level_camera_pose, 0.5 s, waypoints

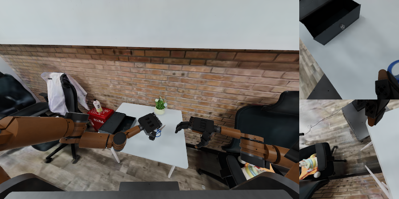R 310 596 343, -7 96 -27, 35 -23 -91, 131, tips -94 -52 164, -166 -192 133, -142 -214 126, -37 -90 44, -19 -109 34. L 36 632 439, -6 99 9, 30 -7 95, 53, tips -95 72 151, -115 139 150, -79 143 151, -37 90 42, -18 109 35. Base. Camera 716, 0 57 82, 100 0 0
R577649336493596473535477409131t500500500i500500500m500500500r500500500l500500500 L509658360494599509530493595053t500500500i500500500m500500500r500500500l500500500 B500500500

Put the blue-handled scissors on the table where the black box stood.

Rt501501500i499500500 L503664360494599509525493597051l500500501
